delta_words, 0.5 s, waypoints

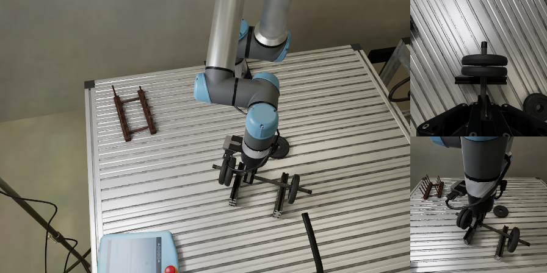R 135 1021 522, 0 100 2, 29 -1 96, 12. Camera 1126, 0 84 55, 100 0 0

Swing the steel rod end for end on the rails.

R left 1 up 23 near 3 tipnear 1 close 11
